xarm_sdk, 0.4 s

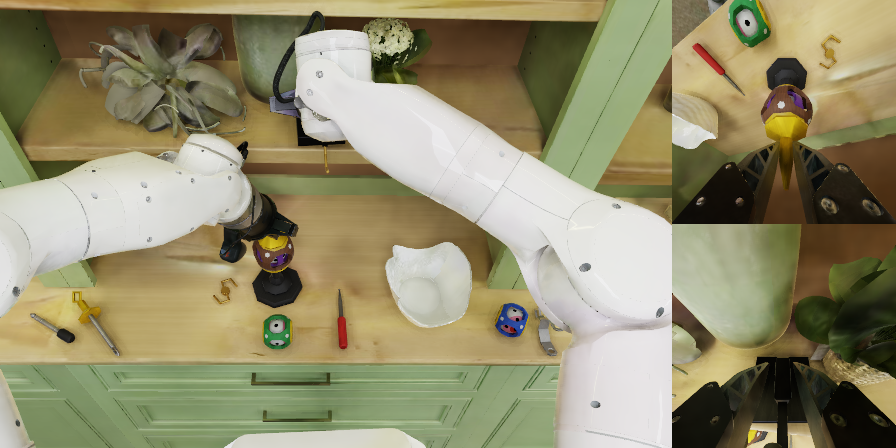R 672 -3 395, 76 5 -65, 7 -100 1, 32. L 603 84 191, 44 -21 -87, 43 90 0, 14. Camera 2 2 909, 65 -4 -76, -3 -100 2
right.set_servo_cartesian([672.2, -2.7, 395.1, 178.8, -49.2, 5.2])
right.set_gripper_position(310)
left.set_servo_cartesian([602.7, 84.0, 191.4, -179.7, 29.6, 154.9])
left.set_gripper_position(137)

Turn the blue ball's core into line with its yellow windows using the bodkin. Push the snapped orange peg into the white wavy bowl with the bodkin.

right.set_servo_cartesian([672.2, -2.6, 395.2, 178.8, -49.1, 5.2])
right.set_gripper_position(311)
left.set_servo_cartesian([602.0, 84.9, 189.8, -179.8, 30.0, 154.8])
left.set_gripper_position(334)
